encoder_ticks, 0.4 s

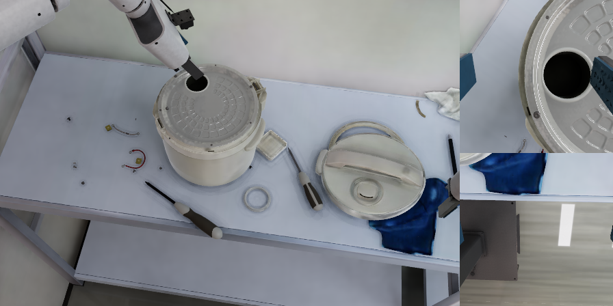R joints -48 58 79 -101 47 131 20, 417 -412 211, 3 2 -100, 3 -100 -2, 94. L joints -17 102 -148 31 42 65 23, 649 115 231, 22 -35 -91, -84 -54 1, 75. Camera 65 -57 983, 46 7 -88, 16 -99 0
1498,2704,2941,901,2578,3537,2279,94,1860,3204,369,2399,2523,2787,2304,75

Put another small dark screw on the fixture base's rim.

1502,2707,2939,903,2577,3539,2280,94,1813,3171,423,2528,2485,2708,2143,76
